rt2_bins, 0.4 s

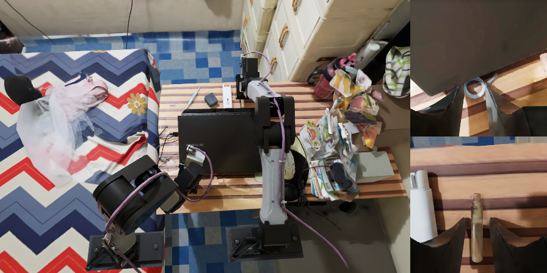R 582 -224 18, 55 -4 -84, -7 -100 1, 29. L 226 12 18, 57 -25 -78, -39 -92 1, 26. Camera 27 -23 921, 38 -3 -93, -5 -100 0

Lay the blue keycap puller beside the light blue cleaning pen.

0 122 128 161 128 130 128 169 124 128 131 128 129 127 255
